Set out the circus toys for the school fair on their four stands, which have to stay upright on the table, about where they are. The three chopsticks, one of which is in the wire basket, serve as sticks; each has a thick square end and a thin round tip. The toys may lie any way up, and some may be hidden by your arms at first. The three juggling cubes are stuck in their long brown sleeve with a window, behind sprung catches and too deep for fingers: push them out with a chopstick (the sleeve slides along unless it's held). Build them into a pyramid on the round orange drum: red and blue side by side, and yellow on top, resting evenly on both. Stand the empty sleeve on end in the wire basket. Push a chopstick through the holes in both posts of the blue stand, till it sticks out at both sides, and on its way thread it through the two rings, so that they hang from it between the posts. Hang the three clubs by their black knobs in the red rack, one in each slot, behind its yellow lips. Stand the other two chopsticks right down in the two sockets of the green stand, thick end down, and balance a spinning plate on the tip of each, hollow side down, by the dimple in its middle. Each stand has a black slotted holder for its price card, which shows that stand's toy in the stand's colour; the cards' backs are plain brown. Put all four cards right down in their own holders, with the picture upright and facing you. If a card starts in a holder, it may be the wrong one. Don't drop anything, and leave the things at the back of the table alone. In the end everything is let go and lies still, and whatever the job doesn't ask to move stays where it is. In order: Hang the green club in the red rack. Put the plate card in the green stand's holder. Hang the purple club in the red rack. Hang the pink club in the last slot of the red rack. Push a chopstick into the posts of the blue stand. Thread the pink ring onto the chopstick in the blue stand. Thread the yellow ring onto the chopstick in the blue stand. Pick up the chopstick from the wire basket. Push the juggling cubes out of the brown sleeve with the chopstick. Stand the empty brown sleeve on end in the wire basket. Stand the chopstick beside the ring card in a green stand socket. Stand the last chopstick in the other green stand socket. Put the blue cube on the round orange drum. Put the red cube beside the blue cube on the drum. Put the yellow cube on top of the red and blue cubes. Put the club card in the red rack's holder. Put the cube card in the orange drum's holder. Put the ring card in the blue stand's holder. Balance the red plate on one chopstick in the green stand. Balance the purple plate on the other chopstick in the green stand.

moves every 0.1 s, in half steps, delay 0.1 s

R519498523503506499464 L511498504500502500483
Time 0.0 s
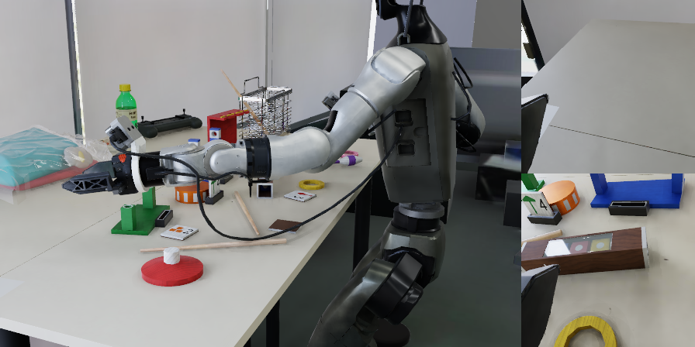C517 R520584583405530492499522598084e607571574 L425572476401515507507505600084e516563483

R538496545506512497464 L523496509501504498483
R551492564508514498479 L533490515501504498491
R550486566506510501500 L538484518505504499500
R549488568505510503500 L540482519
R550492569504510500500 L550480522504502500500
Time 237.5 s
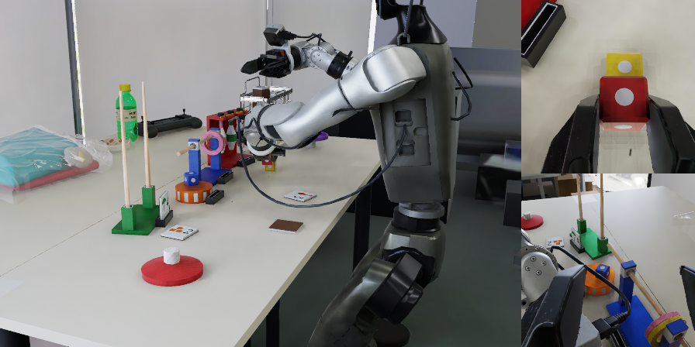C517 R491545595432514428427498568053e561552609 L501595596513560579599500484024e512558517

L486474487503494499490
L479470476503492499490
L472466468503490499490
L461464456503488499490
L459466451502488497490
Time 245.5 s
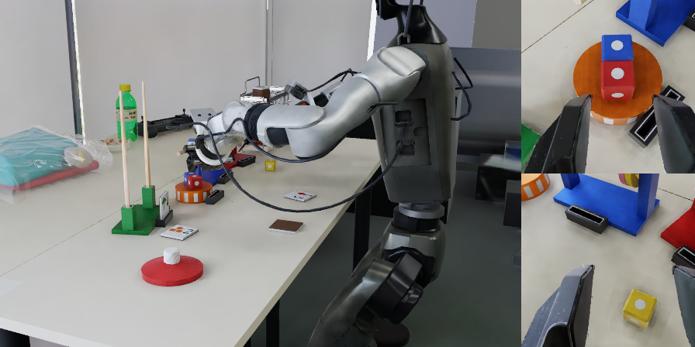C517 R505583601413545478478505597044e586567600 L466586539468559574592500540034e515553475

R517542507506518490500
R513536505503514490500
R512530503502512492500
R509522501503508495500
R509520501504510493500
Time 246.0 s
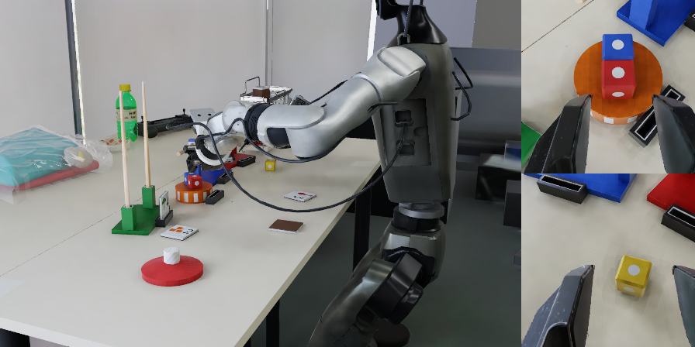C517 R507590602414551490490504599044e588570597 L466586539467559574592500540034e515553475

R509520501503512490500
R512522500504516489500
R512522500504516489500
R508520498503514490500
R506514497501508494500
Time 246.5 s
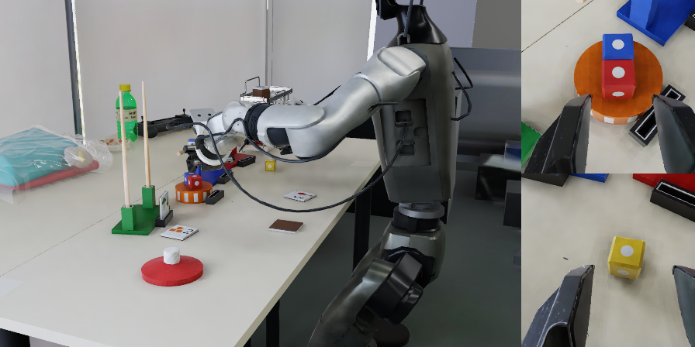C517 R509593603417556500501501600044e588572594 L466586539467559574592500540034e515553475

R505508496
R503504495
R503504495
R503504495
R503504495
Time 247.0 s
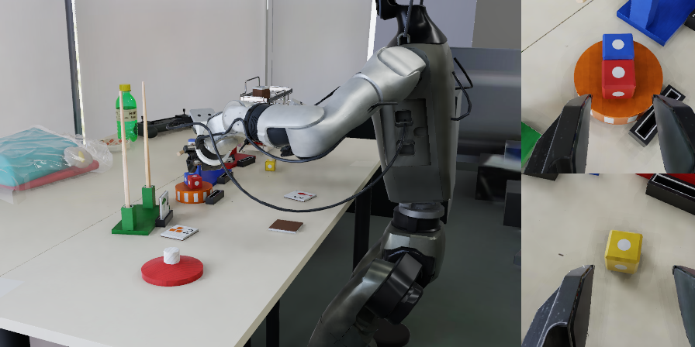C517 R509594603418557503504501600044e587573594 L466586539467559574592500540034e515553475

R502504497
R501504498
hold
hold
hold
